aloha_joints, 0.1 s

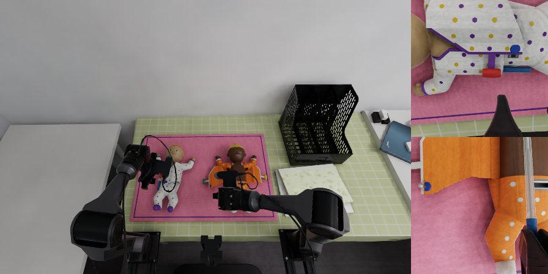R joints 72 97 -59 -27 65 84, 173 -63 99, 35 -21 -91, -3 -98 21, 8. L joints -8 83 -52 -1 63 91, 242 262 120, 2 0 -100, -99 15 -2, 40. Camera -85 37 934, 53 1 -85, -2 -100 -2
[-0.148, 1.454, -0.911, -0.019, 1.092, 1.593, 0.40, 1.252, 1.694, -1.032, -0.468, 1.129, 1.470, 0.08]

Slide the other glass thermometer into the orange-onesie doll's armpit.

[-0.148, 1.454, -0.911, -0.019, 1.092, 1.593, 0.41, 1.241, 1.711, -1.063, -0.441, 1.132, 1.450, 0.05]
